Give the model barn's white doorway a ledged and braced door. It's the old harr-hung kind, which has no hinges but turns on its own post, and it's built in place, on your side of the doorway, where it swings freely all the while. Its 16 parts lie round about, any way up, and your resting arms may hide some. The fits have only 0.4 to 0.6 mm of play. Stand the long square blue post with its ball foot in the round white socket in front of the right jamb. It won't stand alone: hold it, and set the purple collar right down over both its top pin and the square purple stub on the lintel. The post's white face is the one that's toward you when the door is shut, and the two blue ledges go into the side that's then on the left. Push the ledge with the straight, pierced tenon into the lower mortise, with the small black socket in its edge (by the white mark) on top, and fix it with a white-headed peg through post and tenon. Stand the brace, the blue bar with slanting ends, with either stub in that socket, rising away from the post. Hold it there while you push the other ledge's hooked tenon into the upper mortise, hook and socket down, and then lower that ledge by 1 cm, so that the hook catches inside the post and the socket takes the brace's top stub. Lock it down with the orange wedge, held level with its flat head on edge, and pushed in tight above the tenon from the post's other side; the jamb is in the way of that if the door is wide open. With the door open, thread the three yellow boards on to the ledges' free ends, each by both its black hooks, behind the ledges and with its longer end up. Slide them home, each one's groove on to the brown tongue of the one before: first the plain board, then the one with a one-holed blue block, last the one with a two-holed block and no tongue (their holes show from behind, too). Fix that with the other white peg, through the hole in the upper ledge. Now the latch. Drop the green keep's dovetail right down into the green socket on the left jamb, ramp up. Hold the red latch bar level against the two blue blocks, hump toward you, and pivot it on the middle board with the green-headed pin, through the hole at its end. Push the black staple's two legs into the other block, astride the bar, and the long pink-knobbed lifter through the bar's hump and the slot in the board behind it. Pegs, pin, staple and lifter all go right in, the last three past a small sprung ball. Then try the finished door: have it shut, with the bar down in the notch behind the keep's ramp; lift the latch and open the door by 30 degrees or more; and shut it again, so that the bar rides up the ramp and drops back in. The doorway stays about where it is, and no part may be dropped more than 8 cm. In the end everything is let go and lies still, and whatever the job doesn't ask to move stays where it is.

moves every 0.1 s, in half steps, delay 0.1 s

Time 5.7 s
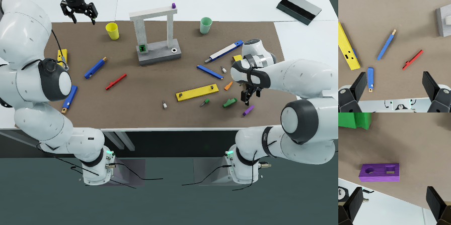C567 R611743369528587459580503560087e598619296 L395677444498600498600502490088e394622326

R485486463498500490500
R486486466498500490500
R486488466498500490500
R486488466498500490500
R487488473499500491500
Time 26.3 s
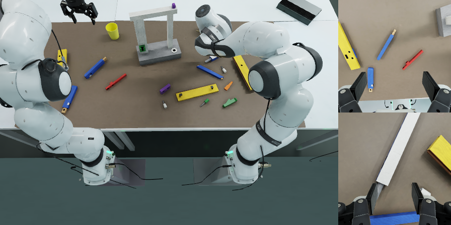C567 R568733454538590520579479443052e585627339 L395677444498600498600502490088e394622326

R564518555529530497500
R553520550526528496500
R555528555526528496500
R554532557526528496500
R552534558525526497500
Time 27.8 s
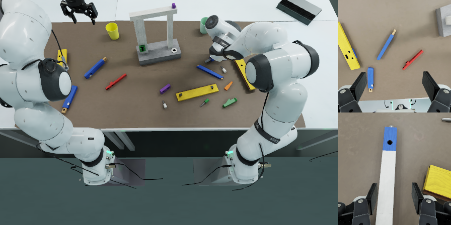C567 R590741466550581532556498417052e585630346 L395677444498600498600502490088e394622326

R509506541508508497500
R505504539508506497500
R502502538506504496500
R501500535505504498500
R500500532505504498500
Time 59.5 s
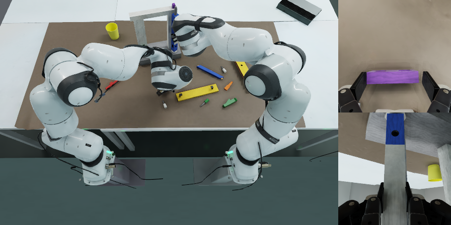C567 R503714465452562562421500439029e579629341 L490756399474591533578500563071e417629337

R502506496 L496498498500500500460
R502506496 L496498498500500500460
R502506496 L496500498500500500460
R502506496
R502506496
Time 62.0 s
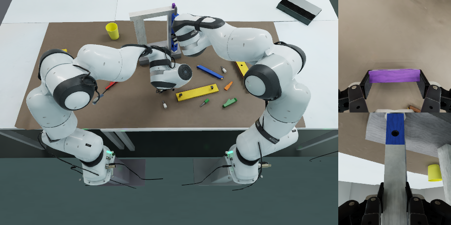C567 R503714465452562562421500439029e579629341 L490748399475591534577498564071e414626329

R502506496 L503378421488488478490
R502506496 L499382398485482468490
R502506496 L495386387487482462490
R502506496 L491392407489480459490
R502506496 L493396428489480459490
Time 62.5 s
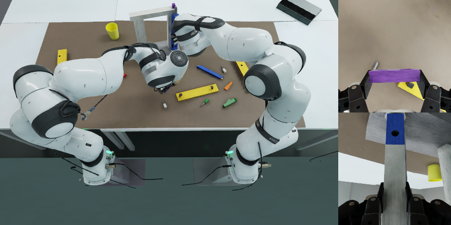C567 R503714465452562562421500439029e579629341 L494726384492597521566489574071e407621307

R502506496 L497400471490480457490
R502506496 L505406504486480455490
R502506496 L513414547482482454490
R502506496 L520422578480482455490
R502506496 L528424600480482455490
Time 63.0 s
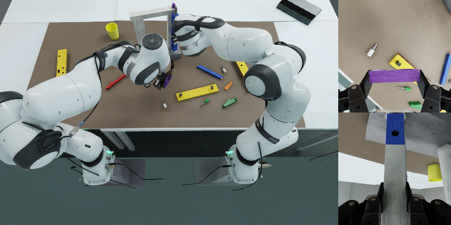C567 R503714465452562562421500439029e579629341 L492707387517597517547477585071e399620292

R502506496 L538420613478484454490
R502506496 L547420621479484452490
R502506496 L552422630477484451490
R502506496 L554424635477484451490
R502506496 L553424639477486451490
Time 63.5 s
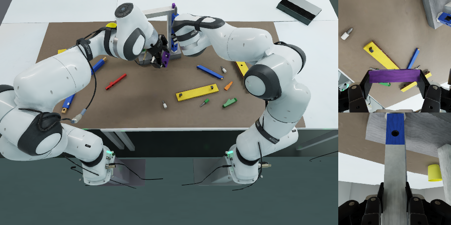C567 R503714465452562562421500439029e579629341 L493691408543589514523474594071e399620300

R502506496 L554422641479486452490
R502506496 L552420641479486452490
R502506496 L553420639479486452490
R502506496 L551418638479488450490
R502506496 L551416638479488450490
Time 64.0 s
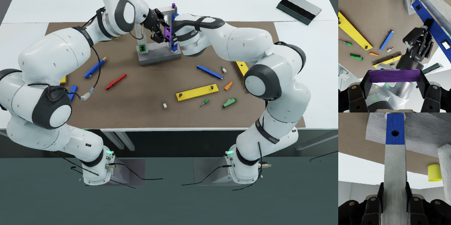C567 R503714465452562562421500439029e579629341 L497675433566574515500480598071e401620316

R502506496 L550416640481488451490
R502506496 L549416642481488451490
R502506496 L549416642482486449490
R502506496 L547438626482488454490
R502506496 L544462607484492461490
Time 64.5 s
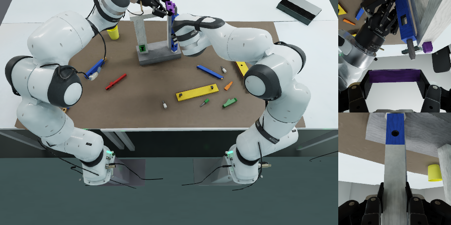C567 R503714465452562562421500439029e579629341 L499660455581556520483489598071e404623330

R502506496 L542482587485494468490
R502506496 L537490563488498476490
R502506496 L533504542492500484490
R502506496 L528512527495502487490
R502506496 L525516517496502490490
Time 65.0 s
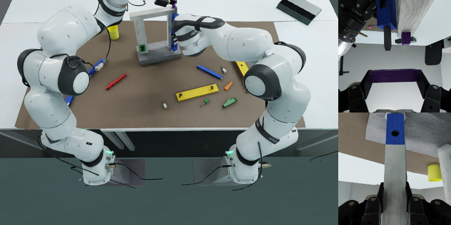C567 R503714465452562562421500439029e579629341 L502659467586546522477498597071e406628340

R502506496 L524518514498504490490
R502506496 L523520512499504493490
R502506496 L524524510499504493490
R502506496 L525526508500504494490
R502506496 L524526506500506494490
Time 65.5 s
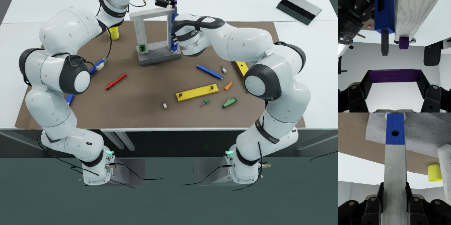C567 R503714465452562562421500439029e579629341 L502661468586545522475500597071e406628341

R502506496 L524522504500506494490
R502506496 L524516504501506492490
R502506496 L525512502501506492490
R502506496 L523510501500506494490
R502506496 L523510503502506494490
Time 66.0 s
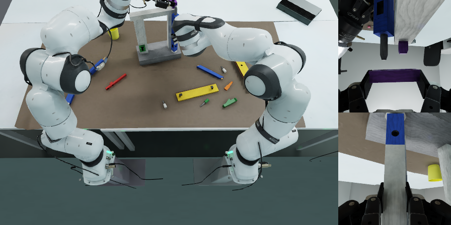C567 R503714465452562562421500439029e579629341 L502662468587545522476500597071e406629342

R502506496 L523510503502506494490
R502506496 L521510502500504494490
R502506496 L516506504
R502506496 L507500505
R502506496 L501494507
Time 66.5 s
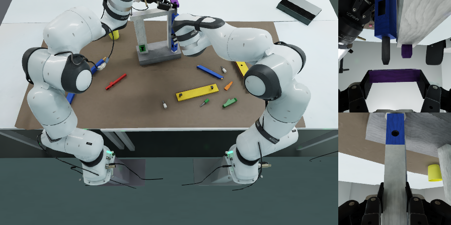C567 R503714465452562562421500439029e579629341 L505665468588543520478501597071e407629343

R502506496 L500490506
R502506496 L500490504
R502506496 L501494503
R502506496
R502506496
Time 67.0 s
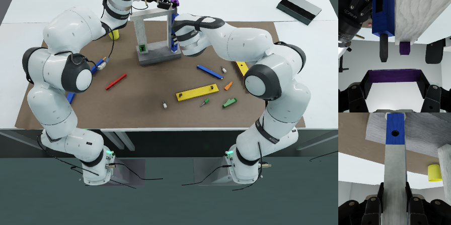C567 R503714465452562562421500439029e579629341 L505663469588542521477500597071e407630344

R502506496
R502506496
R502506496
R502506496
R502506496
R502506496
R502506496
R502506496
R502506496
R502506496
R502506496
R502506496
R502506496
R502506496
R502506496 L500506500
R502506496 L502512501
R502506496 L504512502501500503490
R502506496 L504514502
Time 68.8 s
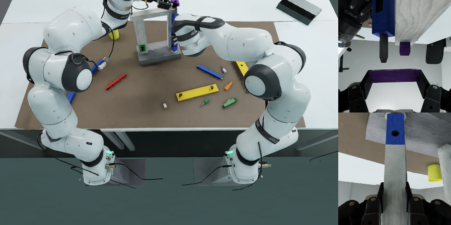C567 R503714465452562562421500439029e579629341 L505664469588542520478501597071e407630344

R502506496 L502514501
R502506496 L502512501
R502506496 L502512501
R502506496 L502510501
R502506496 L502510501
R502506496 L502510501
R502506496 L502510501
R502506496 L502508501
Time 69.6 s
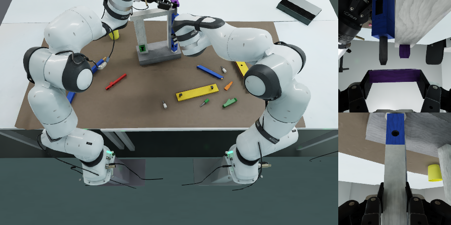C567 R503714466452562562421500439029e579629341 L505665469588542520478501597071e407630344

R502506496 L502506501
R502506496 L502504501
R502506496
R502506496
R502506496
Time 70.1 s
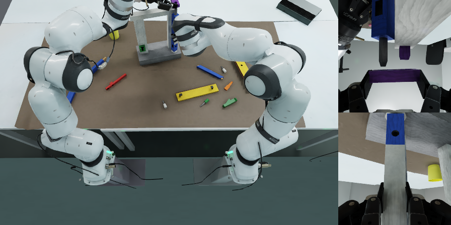C567 R503714466452562562421500439029e579629341 L506665469588542520478500597071e407630344

R502506496 L500504500
R502506496 L499504497
R502506496 L499504497
R502506496 L498504499
R502506496 L498504499
R502506496 L498502499
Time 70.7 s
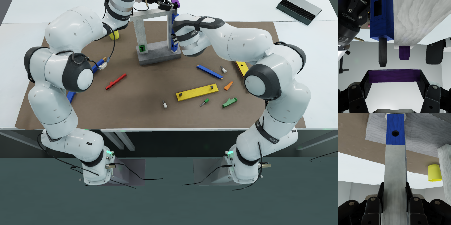C567 R503714466452562562421500439029e579629341 L506665469588543520478499597071e407630345

R502506496
R502506496
R502506496
R502506496 L498504499
R502504496 L498508499
R502506496 L498510499
R502506496 L498512499
R502506496 L498510499
R502506496 L500510500
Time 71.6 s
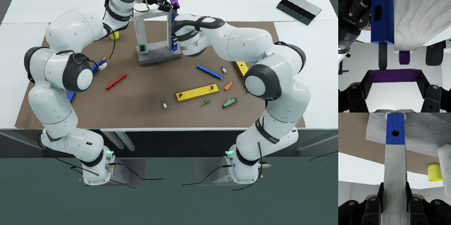C567 R503714466452562562421500439029e579629341 L505668469588544520478500597071e407630345

R502506496 L500506500
R502504496 L500504500
R502506496
R502506496
R502504496
R502506496
R502506496
R502504496
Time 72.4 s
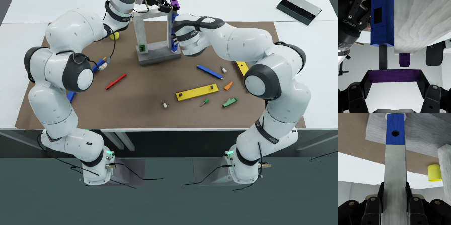C567 R503714465452562562421500439029e579629341 L506668469588544520478499597071e407630345

R502504496
R502506496
R502506496
R502504496
R502506496
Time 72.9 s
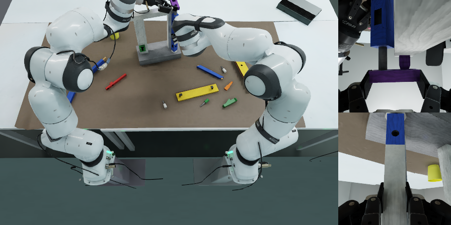C567 R503714465452562562421500439029e579629341 L506669469588543520478500597071e407630345

R502506496
R502506496 L499498497
R502506496
R502506496 L500500496
R502506496 L500500496
R502506496 L500500496
R502506496 L500500496
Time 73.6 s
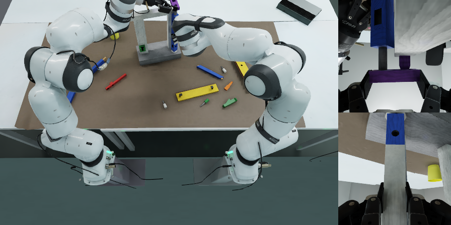C567 R503714465452562562421501439029e579629341 L505669469588543521477499597071e407630344

R502504496 L500500496
R502504496 L500500496
R502506496 L500500496
R502506496 L500500496
R502504496 L500500496
R502506496 L500500496
R502506496 L500500496
R502506496 L500500496
R502506496 L500500496
R502506496 L500500496
R502504496 L500500496
R503504497 L500500496
R503506497 L500500496
R503506497 L500500496
R503506497 L500500496
R503506497 L502500496
R503506497 L502500496
R503504497 L502500496
R503504497 L502500496
R503506497 L502500494
R503506497 L502500494
R503506497 L502500494
R503506497 L502500494
R503504497 L502500494
R503504497 L504500495
R503504497 L504500495
R503504497 L504500495
R503504497 L504500495
R505504498 L504500495
R505504498 L503500497
R505504498 L503500497
R505504498 L503500497
R505504498 L503500497
R505504498 L503500497
R505504498 L503500497
R505504498 L503504497
R505504498 L503508497
R505504498 L503512497
R505504498 L503516497
R505504498 L503516497
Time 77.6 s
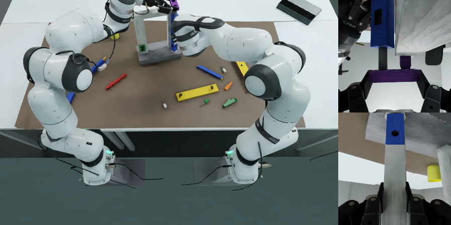C567 R503714465452562562421501438029e579629341 L505669469588542521477499597071e407630344

R505504498 L503516497
R505504498 L503516497
R505504498 L503516497
R505504498 L503516497
R505504498 L503516497
R505504498 L503516497
R505504498 L503516497
R505504498 L503516497
R505504498 L503516497
R505504498 L503516497
R505504498 L503516497
R505504498 L503516497
R505504498 L501506498
R504504500 L500498500
R505504498 L501500498
R505504498 L503500499
R505504498
R505504498 L505500498
R504504500 L505500498
R505504498 L505500498
R505504498 L505500498
R505504498 L505500498
R505504498 L505500498
R504504500 L505500498
R504504500 L505500498
R504504500 L505500498
R504504500 L505500498
R503504499 L505500498
R503504499 L505500498
R504504500 L505500498
R504504500 L505500498
R504504500 L505500498
R503504499 L505500498
R503504499 L505500498
R504504500 L505500498
R503504499 L505500498
R504504500 L505500498
R503504499 L505500498
R504504500 L508500497
R503504499 L508500497
R503504499 L508500497
R504504500 L508500497
R503504499 L508500497
R503504499 L508500497
R503504499 L508500497
R504504500 L508500497
R503504499 L508500497
R503504499 L508500497
R503504499 L508500497
R503504499 L508500497
R503504499 L508500497
R503504499 L508500497
R503504499 L508500497
R503504499 L508504497
R503504499 L508508497
R503504499 L508512497
R503504499 L508516497
R503504499 L508516497
R503504499 L508516497
R503504499 L508516497
R503504499 L508516497
R503504499 L508516497
R503504499 L507516499
R503504499 L507516499
R503504499 L507516499
R503504499 L507516499
R503504499 L507516499
R503504499 L507516499
R503504499 L507516499
R503504499 L507516499
R503504499 L503508499
R503504499 L500498500
R503504499 L500500500
R503504499 L503500499
R503504499
R503504499 L505500498
R503504499 L504500500
R503504499 L504500500
R503504499 L504500500
R503504499 L504500500
R503504499 L504500500
R503504499 L504500500
R503504499 L504500500
R503504499 L504500500
R503504499 L504500500
R503504499 L504500500
R503504499 L504500500
R503504499 L504500500
R503504499 L504500500
R503504499 L504500500
R503504499 L504500500
R503504499 L504500500
R503504499 L504500500
R503504499 L504500500
R503504499 L507500499
R503504499 L507500499
R503504499 L509500499
R503504499 L509500499
R503504499 L509500499
R503504499 L509500499
R503504499 L509500499
R503504499 L509500499
R503504499 L509500499
R503504499 L509500499
R503504499 L509500499
R503504499 L509500499
R503504499 L509500499
R503504499 L509500499
R503504499 L509500499
R503504499 L509500499
R503504499 L509500499
R503504499 L509504499
R503504499 L509508499
R503504499 L509512499
R503504499 L509516499
R503504499 L509516499
R503504499 L509516499
R503504499 L509516499
R503504499 L509516499
R503504499 L509516499
R503504499 L509516499
R503504499 L509516499
R503504499 L509516499
R503504499 L509516499
R503504499 L508516501
R503504499 L508516501
R503504499 L508516501
R503504499 L508516501
R503504499 L504508500
R503504499 L500498500
R503504499 L500500500
R503504499 L502500501
R503504499 L504500502
R503504499 L505500504
R503504499 L505500504
R503504499 L505500504
R503504499 L505500504
R503504499 L505500504
R503504499 L505500504
R503504499 L505500504
R503504499 L505500504
R503504499 L505500504
R503504499 L505500504
R503504499 L505500504
R503504499 L505500504
R503504499 L505500504
R503504499 L505500504
R503504499 L505500504
R503504499 L505500504
R503504499 L505500504
R503504499 L505500504
R503504499 L505500504
R503504499 L505500504
R503504499 L507500505
R503504499 L507500505
R503504499 L508500506
R503504499 L508500506
R503504499 L508500506
R503504499 L508500506
R503504499 L508500506
R503504499 L508500506
R503504499 L508500506
R503504499 L508500506
R503504499 L508500506
R503504499 L508500506
R503504499 L508500506
R503504499 L508500506
R503504499 L508500506
R503504499 L508500506
R503504499 L508504506
R503504499 L508508506
R503504499 L508512506
R503504499 L508516506
R503504499 L508516506
R503504499 L508516506
R503504499 L508516506
R503504499 L508516506
R503504499 L508516508
R503504499 L508516508
R503504499 L508516508
R503504499 L508516508
R503504499 L508516508
R503504499 L508516508
R503504499 L508516508
R503504499 L508516508
R503504499 L508516508
R503504499 L503508503
R503504499 L498500499
R503504499 L500500500
R503504499 L501500503
R503504499 L503500503
R503504499 L504500506
R503504499 L504500506
R503504499 L504500506
R503504499 L504500506
R503504499 L504500506
R503504499 L504500506
R503504499 L504500506
R503504499 L504500506
R503504499 L504500506
R503504499 L504500506
R503504499 L504500506
R503504499 L504500506
R503504499 L504500506
R503504499 L504500506
R503504499 L504500506
R503504499 L504500506
R503504499 L504500506
R503504499 L504500506
R503504499 L504500506
R503504499 L504500506
R503504499 L505500509
R503504499 L505500509
R503504499 L506500511
R503504499 L506500511
R503504499 L506500511
R503504499 L506500511
R503504499 L506500511
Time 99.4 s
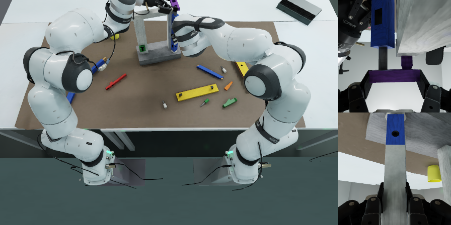C567 R503714465452562562421501438029e579629341 L506669468588542521478499597071e407630344

R503504499 L506500511
R503504499 L506500511
R503504499 L506500511
R503504499 L506500511
R503504499 L506500511
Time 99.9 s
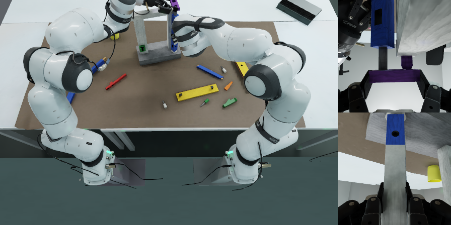C567 R503714465452562562421501438029e579629341 L506669468588543520478499598071e407630344

R503504499 L506500511
R503504499 L504500510
R501504498 L502500510
R501504498 L501500509
R501504498 L500500506
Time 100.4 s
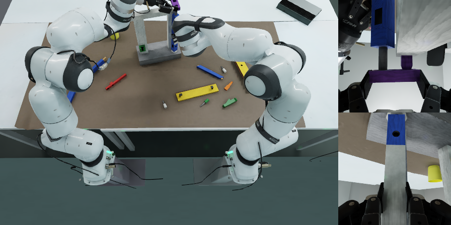C567 R504714465452562562421501439029e579629341 L507669469588543519479500598071e408631345

R499504497 L500500506
R499504497 L500500506
R499504497 L498500506
R499504497 L498500506
R499504497 L498500506
R499504497 L498500506
R499504497 L496500505
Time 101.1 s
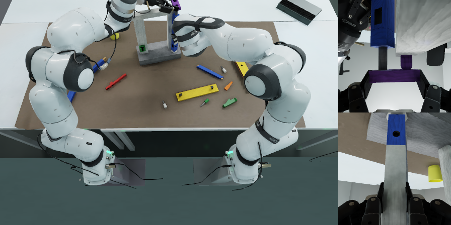C567 R504714465453562563421501439029e579629341 L507669469588543520478500598071e408631345

R497504497 L496500505
R497504497 L496500505
R497504497 L494500504
R497504497 L494504504
R497504497 L494508504
R497504497 L495512502
R497504497 L495516502
R497504497 L495516502
R497504497 L495516502
R497504497 L495516502
R497504497 L495516502
R497504497 L495516502
R497504497 L495516502
R497504497 L495516502
R497504497 L495516502
R497504497 L495516502
R497504497 L495516502
R497504497 L495516502
R497504497 L495516502
R497504497 L495516502
R497504497 L497508501
R497504497 L500500500
R497504497 L498500499
R497504497 L496500498
R497504497 L492500499
R497504497 L490500498
R497504497 L490500498
R497504497 L490500498
R497504497 L490500498
R497504497 L490500498
R497504497 L490500498
R497504497 L492500499
R497504497 L492500499
R497504497 L492500499
R497504497 L492500499
R497504497 L492500499
R497504497 L493500497
R497504497 L493500497
R497504497 L493500497
R498504495 L493500497
R498504495 L493500495
R498504495 L495500496
R498504495 L495500496
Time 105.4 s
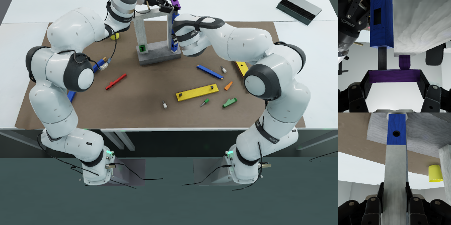C567 R504714466453562563421501439029e579629341 L507669469588543520477500597071e408631345

R498504495 L495500496
R498504495 L493500495
R498504495 L494500493
R498504495 L492500492
R500504496 L492500492
R500504496 L494500493
R502504496 L496498494
R502504496 L498498495
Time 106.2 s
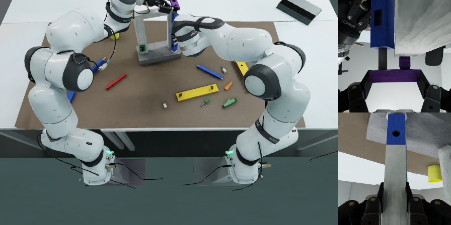C567 R503714466452562562421501439029e579629341 L506669469588543521477500597071e407630345

R502504496 L500498496
R502504496 L500498496
R502504496 L500498496
R503504497 L502498496
R503504497 L502498496
R503504497 L503496497
R503504497 L503496497
R503504497 L503496497
R503504497 L503496497
R503504497 L503496497
R503504497 L503500497
R503504497 L503504497
R503504497 L503508497
R503504497 L503512497
R503504497 L503512497
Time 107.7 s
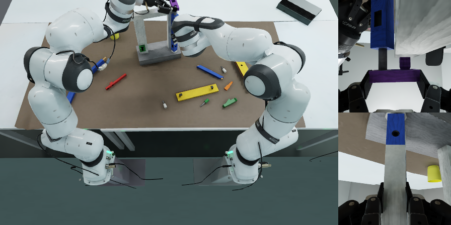C567 R503714465452562562421502438029e579629341 L505669469588543521478499597071e407630344

R503504497 L503512497
R505504498 L503510499
R505504498 L504510500
R505504498 L504510500
R505504498 L504510500
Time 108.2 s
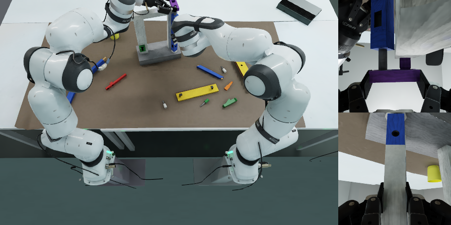C567 R503714465452562562421502438029e579629341 L505670469588543521478499597071e407630344

R505504498 L504510500
R505504498 L504510500
R505504498 L504510500
R505504498 L504510500
R505504498 L504510500
R505504498 L504510500
R505504498 L504510500
R505504498 L504510500
R505504498 L504510500
R505504498 L504512500
R505504498 L504512500
R505504498 L504512500
R505504498 L504512500
R505504498 L504512500
R505504498 L504512500
R505504498 L504512500
R505504498 L504512500
R505504498 L504512500
R505504498 L504512500
R505504498 L504512500
R505504498 L504512500
R505504498 L504512500
R505504498 L504512500
R505504498 L504512500
R505504498 L503508499
R505504498 L502502501
R505504498 L500498500
R505504498 L500492500
R505504498 L499492502
R505504498 L501492503
R505504498 L501492503
R505504498 L502492505
R505504498 L502492505
R505504498 L502492505
R505504498 L502492505
R505504498 L502492505
R505504498 L502492505
R505504498 L502492505
R505504498 L502492505
R505504498 L502492505
R505504498 L502492505
R505504498 L502492505
R505504498 L502492505
R505504498 L502492505
R505504498 L502492505
R505504498 L502492505
R505504498 L502492505
R505504498 L502492505
R505504498 L502492505
R505504498 L502492505
R505504498 L502492505
R505504498 L502492505
R505504498 L503492508
R505504498 L503492508
R505504498 L503492508
R505504498 L503492508
R505504498 L503492508
R505504498 L503492508
R505504498 L503492508
R505504498 L503492508
R505504498 L503492508
R505504498 L503492508
R505504498 L503492508
R505504498 L503492508
R505504498 L503492508
R505504498 L503492508
R505504498 L503492508
R505504498 L503496508
R505504498 L503500508
R505504498 L503504508
R505504498 L503508508
R505504498 L503508508
R505504498 L503508508
R505504498 L503508508
R505504498 L503508508
R505504498 L503508508
R505504498 L503508508
R505504498 L503508508
R505504498 L503508508
R505504498 L503508508
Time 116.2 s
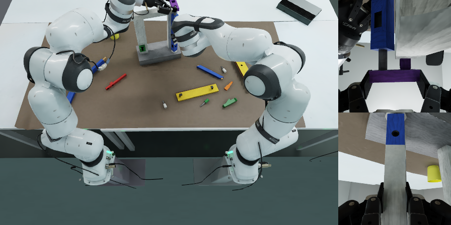C567 R503714465452562562421502438029e579629341 L505670469588543520478500598071e407630344

R505504498 L503508508
R505504498 L503508508
R505504498 L503508508
R505504498 L503508508
R505504498 L503508508
R505504498 L503510508
R505504498 L503510508
R505504498 L503512508
R505504498 L503512508
R505504498 L503512508
R505504498 L503512508
R505504498 L503512508
R505504498 L503512508
R505504498 L503512508
R505504498 L503512508
R505504498 L503512508
R505504498 L503512508
R505504498 L503512508
R505504498 L503512508
R505504498 L503512508
R505504498 L503512508
R505504498 L502506505
R505504498 L500502504
R505504498 L501496503
R505504498 L500492500
R505504498 L500492500
R505504498 L499492502
R505504498 L499492502
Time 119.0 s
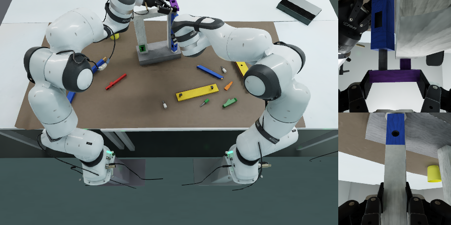C567 R503714465452562562421502438029e579629341 L505670469588543520478500598071e407630345

R505504498 L500492504
R505504498 L500492504
R505504498 L500492504
R505504498 L500492504
R505504498 L500492504
R505504498 L500492504
R505504498 L500492504
R505504498 L500492504
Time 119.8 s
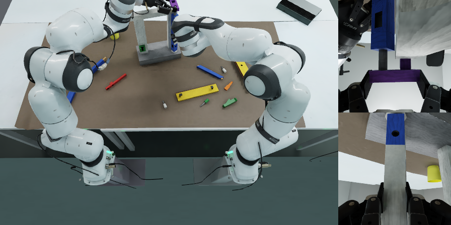C567 R503714465452562562421502438029e579629341 L505670469588543520478500598071e407630345

R505504498 L500492504
R505504498 L500492504
R505504498 L500492504
R505504498 L500492504
R505504498 L500492504
R505504498 L500492504
R505504498 L500492504
R505504498
R504504495
R504504495
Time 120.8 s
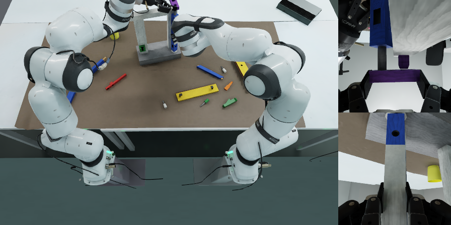C567 R503714466452562562421502438029e579629341 L505669469588543520478499598071e407630345

R504504495 L501504498
R504504495 L501504498
R504504495 L501508498
R504504495 L501512498
R504504495 L501516498
R504504495 L501520498
R504504495 L501520498
R504504495 L501520498
R504504495 L501520498
R504504495 L501520498
R504504495 L501518498
R504504495 L501518498
R504504495 L501518498
R504504495 L501518498
R504504495 L501518498
R504504495 L501518498
R504504495 L501518498
R504504495 L501518498
R504504495 L501518498
R504504495 L500510500
R504504495 L500500500
R504504495 L501500498
R504504495 L502500496
R504504495 L502500494
R504504495 L503500493
R504504495 L503500493
R504504495 L503500493
R504504495 L503500493
R504504495 L503500493
R504504495 L503500493
R504504495 L503500493
R504504495 L503500493
R504504495 L503500493
R504504495 L503500493
R504504495 L502500494
R504504495 L502500494
R504504495 L502500494
R504504495 L502500494
R504504495 L502500494
R504504495 L502500494
R504504495 L502500494
R504504495 L502500494
R504504495 L502500494
R504504495 L503500493
R504504495 L504500491
R504504495 L504500491
R504504495 L505500489
R504504495 L505500489
R504504495 L505500489
R504504495 L505500489
R504504495 L505500489
R504504495 L505500489
R504504495 L503500488
R504504495 L503500488
R504504495 L503500488
R504504495 L503500488
R504504495 L502500490
R504504495 L502500490
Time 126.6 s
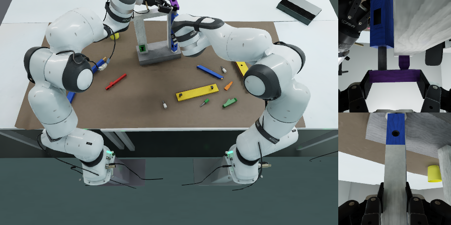C567 R503714466452562562421502438029e579629341 L505669469588543521477499597071e407630344

R504504495 L504498491
R504504495 L504496491
R503504497 L504496491
R503504497 L504500491
R503504497 L504502491
R503504497 L504506491
R503504497 L504510491
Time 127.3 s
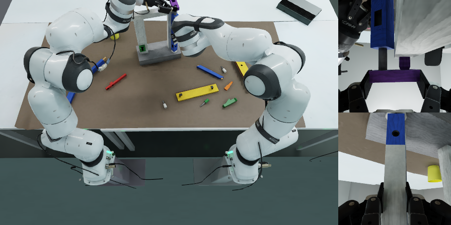C567 R503714466452562562421502438029e579629341 L505669469588543521476500597071e407630344

R503504497 L504510491
R503504497 L504510491
R503504497 L504510491
R503504497 L504510491
R503504497 L504510491
R503504497 L504510491
